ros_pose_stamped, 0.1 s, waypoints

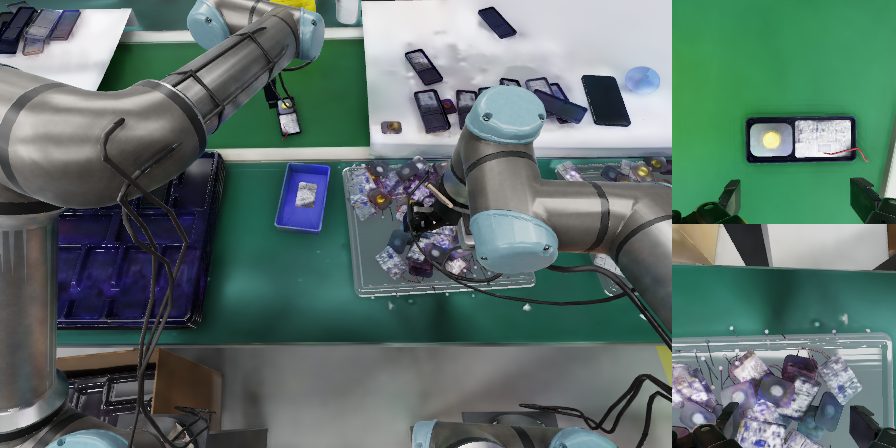R 360 -192 136, 0 0 -100, 0 100 0, 87. L 778 154 75, -1 -1 -100, -98 -22 1, 87. Camera 69 -7 756, 46 1 -89, -1 -100 -1
right_pose: {position: {x: 0.3603, y: -0.1917, z: 0.1364}, orientation: {x: -0.001, y: 1.000, z: -0.002, w: 0.001}}
right_gripper: {position: 0.0872}
left_pose: {position: {x: 0.7783, y: 0.1543, z: 0.0748}, orientation: {x: 0.781, y: -0.625, z: 0.000, w: 0.004}}
left_gripper: {position: 0.0871}

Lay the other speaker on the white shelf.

right_pose: {position: {x: 0.3598, y: -0.1923, z: 0.1368}, orientation: {x: 0.000, y: 1.000, z: -0.003, w: 0.001}}
right_gripper: {position: 0.0876}
left_pose: {position: {x: 0.7811, y: 0.1509, z: 0.0646}, orientation: {x: 0.778, y: -0.628, z: 0.000, w: 0.003}}
left_gripper: {position: 0.0876}
